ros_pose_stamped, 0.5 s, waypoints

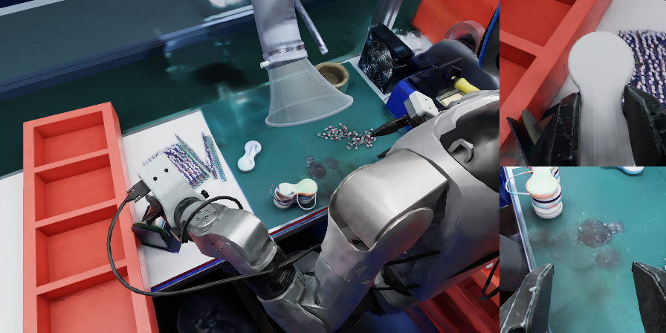R 168 -72 101, 31 82 -49, 93 -36 -1, 43. L 234 347 120, 79 30 -53, 34 -94 -1, 21. Camera -83 324 642, 49 -23 -84, -43 -91 0
right_pose: {position: {x: 0.1684, y: -0.0724, z: 0.1006}, orientation: {x: -0.712, y: -0.487, z: -0.415, w: 0.289}}
right_gripper: {position: 0.0429}
left_pose: {position: {x: 0.2339, y: 0.3472, z: 0.1204}, orientation: {x: -0.862, y: -0.150, z: -0.476, w: 0.088}}
left_gripper: {position: 0.0213}

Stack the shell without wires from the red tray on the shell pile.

right_pose: {position: {x: 0.1681, y: -0.0725, z: 0.1005}, orientation: {x: -0.712, y: -0.487, z: -0.415, w: 0.289}}
right_gripper: {position: 0.0440}
left_pose: {position: {x: 0.2185, y: 0.2402, z: 0.1121}, orientation: {x: -0.884, y: 0.117, z: -0.449, w: -0.059}}
left_gripper: {position: 0.0000}
